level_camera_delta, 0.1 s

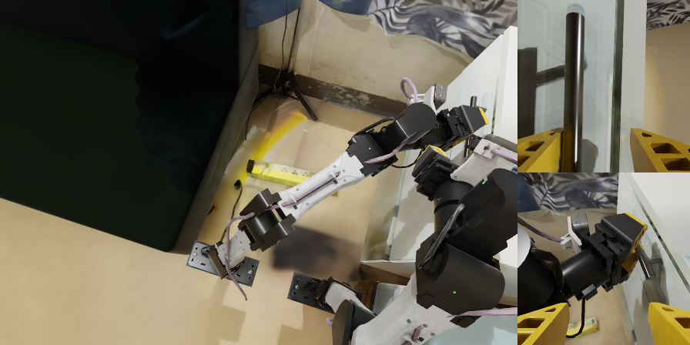R 341 516 174, 39 49 78, 89 1 -46, 53. L 451 595 277, 99 -1 17, -1 -100 4, 42. Camera 1321, 1 96 28, 100 -1 0

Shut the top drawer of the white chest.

R500500500500500500501 L444521492502503505501
